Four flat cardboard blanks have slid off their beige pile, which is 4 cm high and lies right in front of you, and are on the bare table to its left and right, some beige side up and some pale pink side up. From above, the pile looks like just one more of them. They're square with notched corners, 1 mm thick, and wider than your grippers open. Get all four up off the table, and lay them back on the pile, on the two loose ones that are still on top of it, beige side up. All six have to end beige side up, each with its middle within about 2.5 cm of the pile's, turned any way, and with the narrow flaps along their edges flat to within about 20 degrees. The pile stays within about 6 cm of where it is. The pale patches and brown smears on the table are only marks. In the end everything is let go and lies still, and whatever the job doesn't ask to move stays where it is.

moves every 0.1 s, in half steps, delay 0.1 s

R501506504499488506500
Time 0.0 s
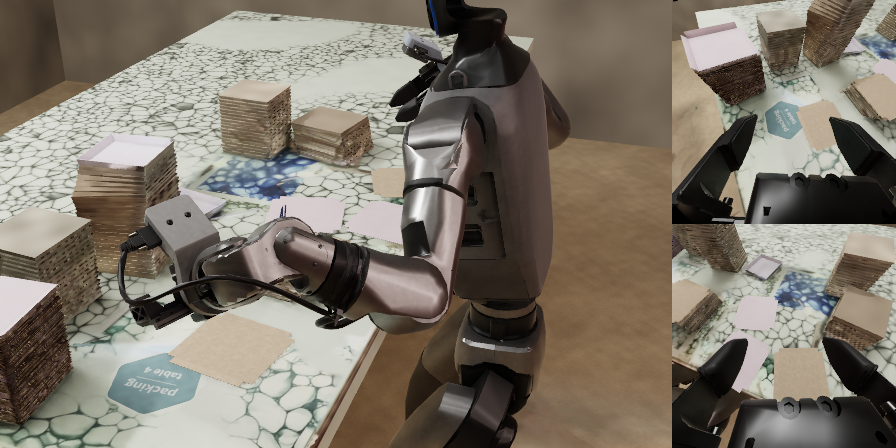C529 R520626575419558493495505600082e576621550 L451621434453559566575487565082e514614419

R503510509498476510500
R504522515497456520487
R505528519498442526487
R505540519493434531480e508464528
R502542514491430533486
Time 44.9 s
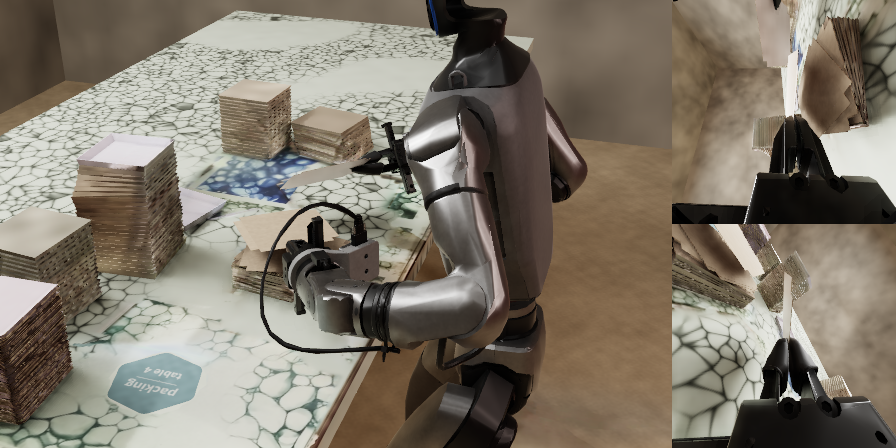C529 R499634546406511468473419551001e577630527 L484638488467520593510598483001e528620421

L502508502494500497500
L501518504486500496500
L501526506483500493500
L501528504481498493500
L502518502481498493515
L500510500483498495515
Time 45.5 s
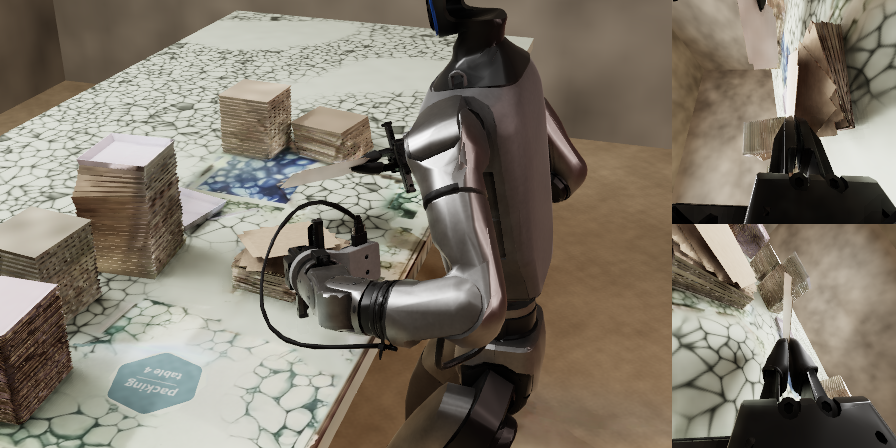C529 R499634546406510468473419552001e576630527 L485642489469531590514595472004e527620421

R490500486516488504500 L498504500477500492511
R480502473529478509500 L498504498471500491500
R465508438550458518500 L506502473471498491500
R457516414561444524500 L514502448475498492500
R453518387560430528500 L526494423483498495506
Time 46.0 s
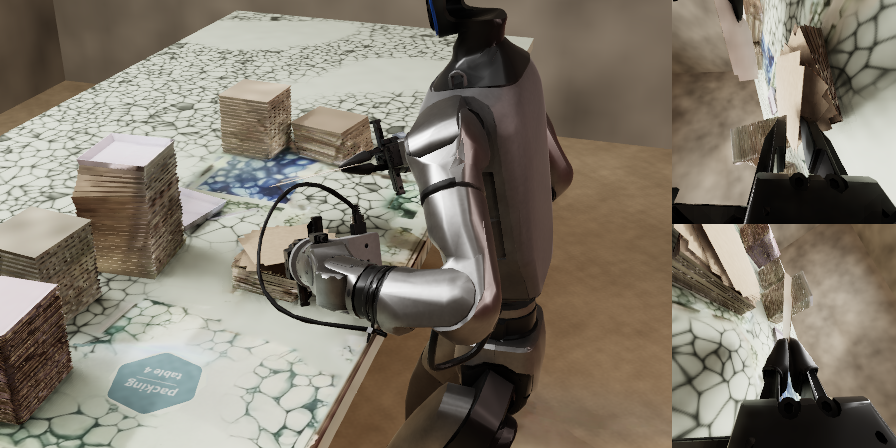C529 R492631537413508452477406525001e568634531 L486644484472550582520586454015e527614418

R455524376553424526500 L535482416492498501506
R463528375541424523500 L537468431499498504517
R468532378534426517500 L530462448501500508514
R486544421528452500500 L521468471499502508513
R498552461526478488500 L515478482499502506507
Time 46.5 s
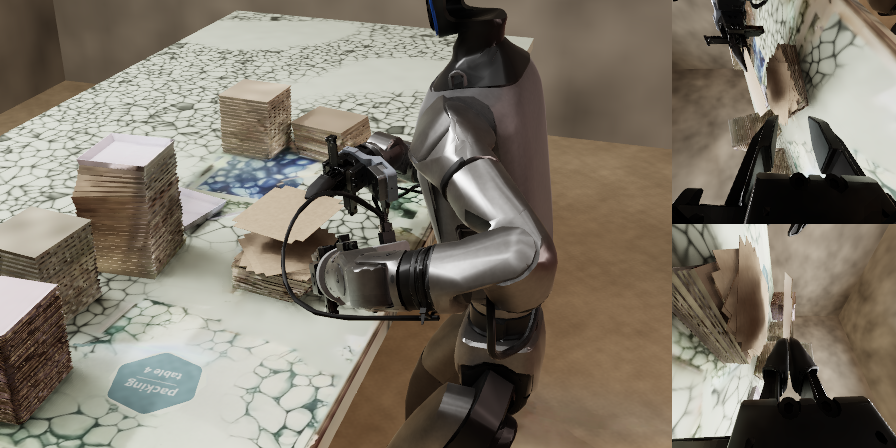C529 R482632510446515418494401486001e550638538 L495639471472553580522585452036e537603414

R505540491523494483514e512490528 L505488491
R503522496520498487514e511488534 L501496494
R499508496511498494511 L499500496
R497494491 L499502496
R498496498 L497502493
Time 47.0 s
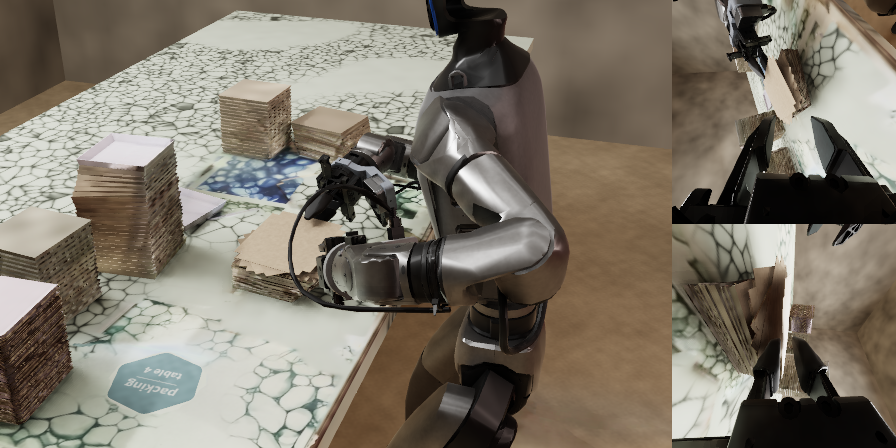C529 R483638509449530419486404474014e548637541 L496637471472552581519585452040e539601414

R498496500 L497502493
L497502493
L499502496
hold
hold
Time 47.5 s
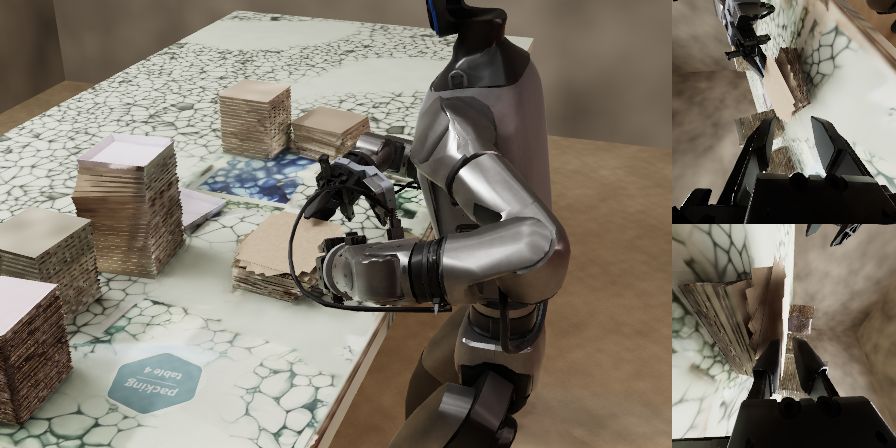C529 R483637509450529419486404474014e548636543 L496637470471553580520585451040e539601414

hold
R500502500511500494500
R500504500521500485500
R515500521527500482500
R529498537525500484500
R538492569518500491506
R537486585507500495506
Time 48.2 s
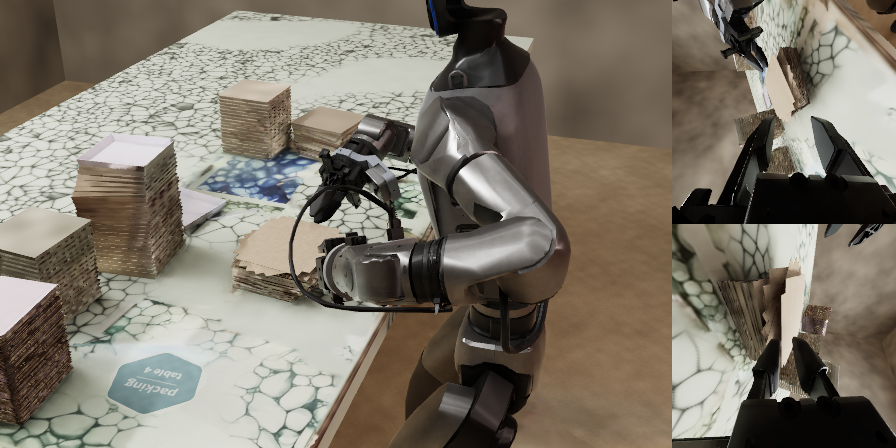C529 R486639514454549425476413458016e550632550 L496637470471553580520585451040e539601414

R523474585502502500517
R511464573498502502515
R501468547495502503514
R495474532498502502507
R496484516
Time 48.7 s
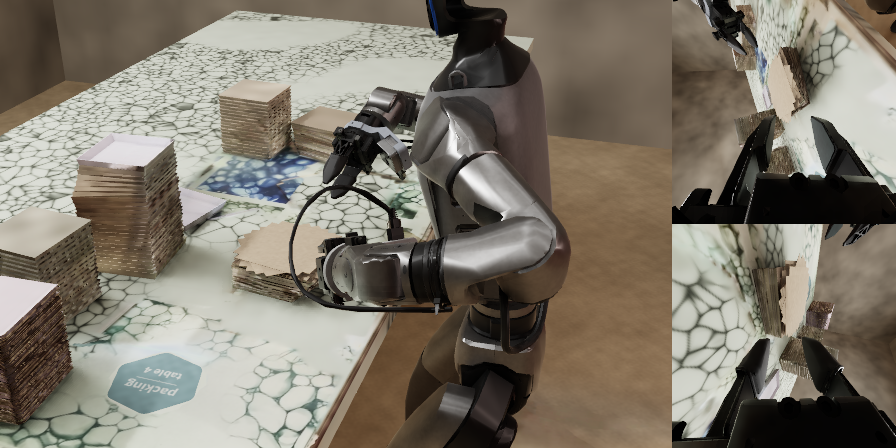C529 R489634528455549425475413457038e553625559 L496637470471553580520585451040e539601414

R496492510
R497498506
R497500506
R499500506
R499500506
R499500506
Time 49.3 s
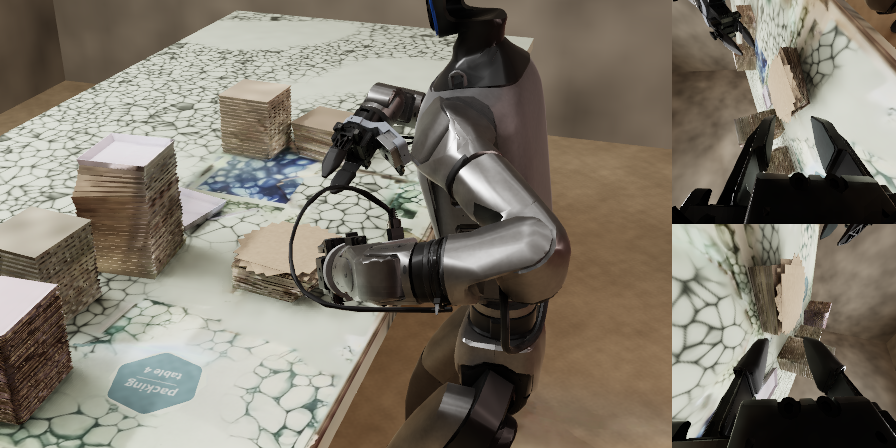C529 R489633528455549425476413457038e553624560 L496637470471553580520585451040e539601414

R499500506
hold
hold
hold
hold
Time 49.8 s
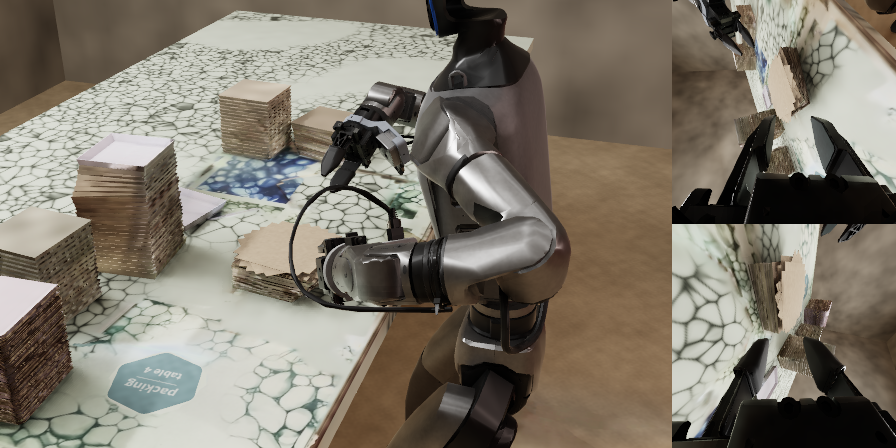C529 R489633529454549426475413457038e553624560 L496637470471553580520585451040e539601414

hold
hold
hold
hold
hold
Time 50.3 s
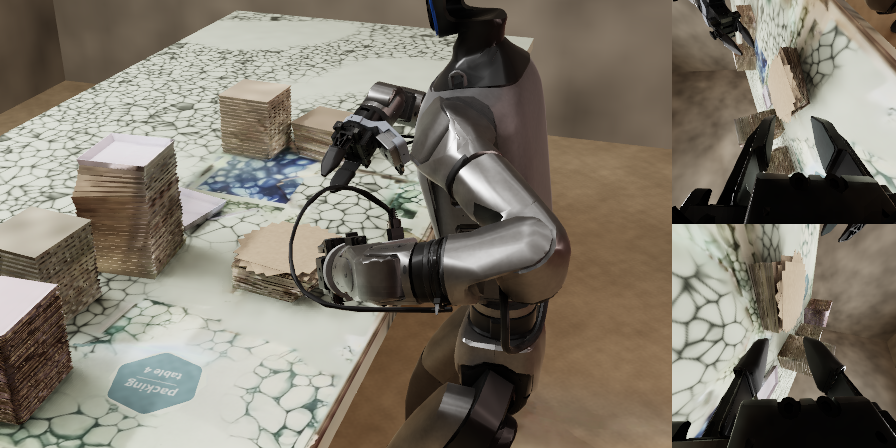C529 R489633529454549426475413457038e553624560 L496637470471553580520585451040e539601414

hold
hold
hold
hold
hold
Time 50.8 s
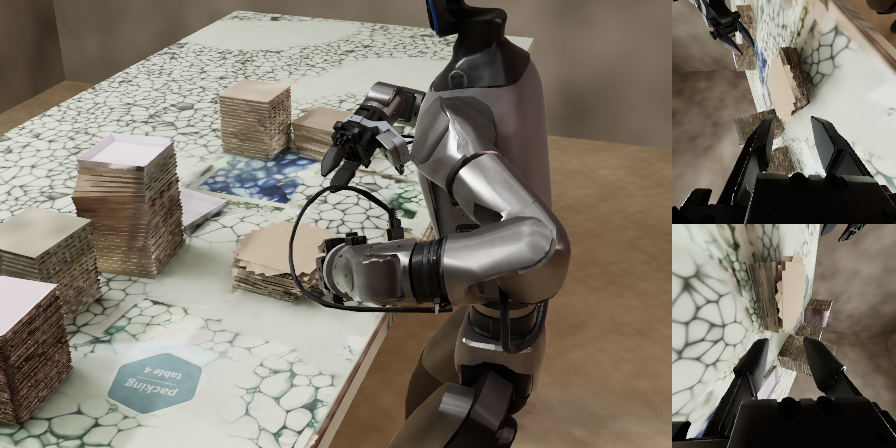C529 R489633529454549426475413457038e553624560 L496637470471553580520585451040e539601414

done
